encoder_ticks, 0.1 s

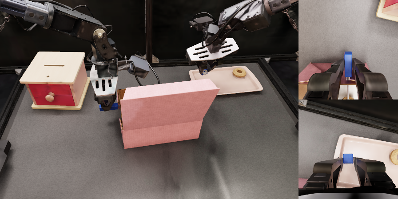R joints -38 13 23 -26 42 56, 307 -172 59, 38 1 -93, 21 -97 7, 20. L joints 26 10 20 1 58 21, 164 133 65, 0 -2 -100, 100 10 0, 14. Camera -314 55 530, 73 -6 -69, -8 -100 0
1618,2193,2310,1753,2521,2686,20,2341,2165,2277,2056,2709,2287,14

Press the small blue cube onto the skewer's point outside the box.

1601,2164,2328,1871,2500,2478,0,2340,2166,2282,2055,2705,2288,0
